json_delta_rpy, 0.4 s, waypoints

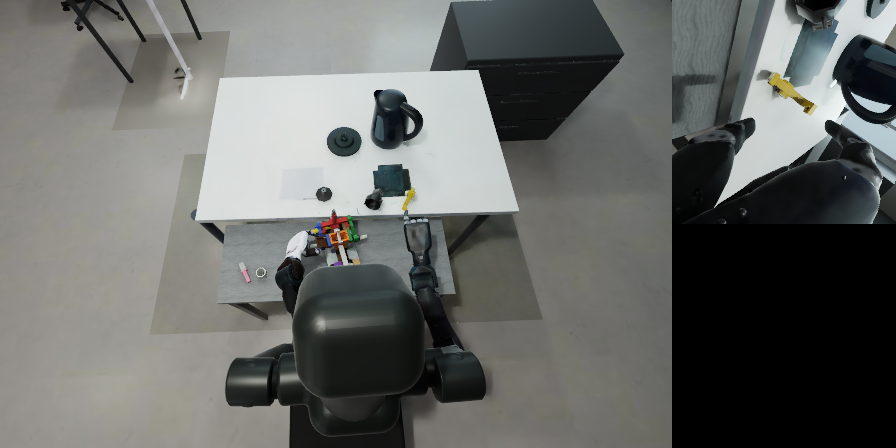R 468 -223 119, 80 -13 -58, 59 35 73, 57, tips -1 91 169, -5 167 181, -10 98 117, -31 99 119, -48 100 120. L 427 95 35, 11 -62 -78, 97 22 -3, 38, tips -7 107 159, -6 170 168, 8 110 110, 33 113 109, 41 114 111. Camera 40 24 1092, 40 1 -92, -2 -100 -2

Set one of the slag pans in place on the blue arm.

{"right": {"position": {"x": 0.0, "y": 0.1, "z": 0.0}, "grip": 0.72, "thumb": {"thumb_x": 0.0, "thumb_y": 0.2, "thumb_z": -0.1}, "index": {"index_x": 0.0, "index_y": -0.3, "index_z": 0.0}}, "left": {"position": {"x": 1.2, "y": -2.8, "z": 1.4}, "rotation": {"roll": 0.5, "pitch": -0.3, "yaw": -0.1}, "grip": 0.00, "thumb": {"thumb_x": -0.1, "thumb_y": -0.3, "thumb_z": 0.1}}}
